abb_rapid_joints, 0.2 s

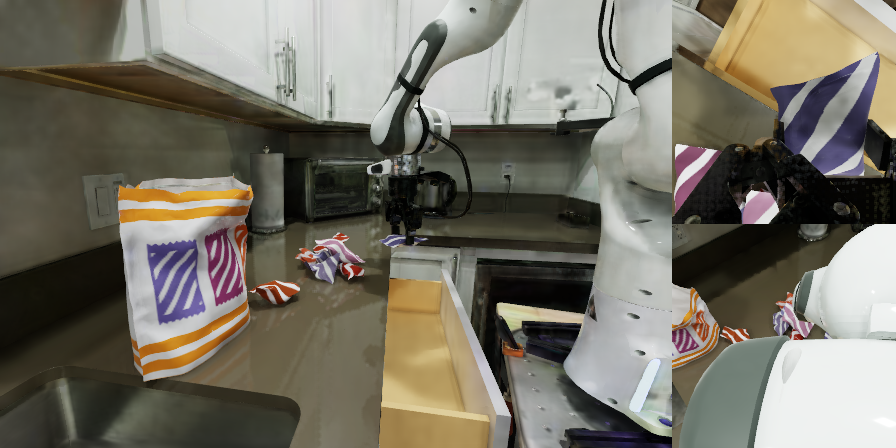R joints 6 10 -44 -138 10 143 -87, 375 -313 90, -4 -1 -100, -68 74 2, 64. Camera 237 528 308, 35 -91 -21, -93 -36 1
MoveAbsJ [6.0,9.7,-44.4,-138.0,9.7,143.0,-87.4], vmax, fine, tool0;
g_MoveTo 63.5;

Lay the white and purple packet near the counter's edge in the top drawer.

MoveAbsJ [8.9,0.9,-47.4,-147.5,2.2,148.0,-68.9], vmax, fine, tool0;
g_MoveTo 23.4;
